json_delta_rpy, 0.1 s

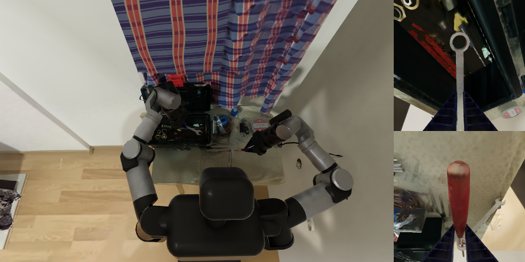R 351 -209 145, 0 40 -92, -100 0 0, 17. L 494 109 153, 1 -23 -97, 84 -52 13, 11. Camera -28 55 1185, 43 -1 -90, -3 -100 -1

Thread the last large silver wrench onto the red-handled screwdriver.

{"right": {"grip": 0.00}, "left": {"position": {"x": -5.3, "y": -2.6, "z": 4.6}, "rotation": {"roll": -2.0, "pitch": -1.5, "yaw": -3.3}, "grip": 0.00}}
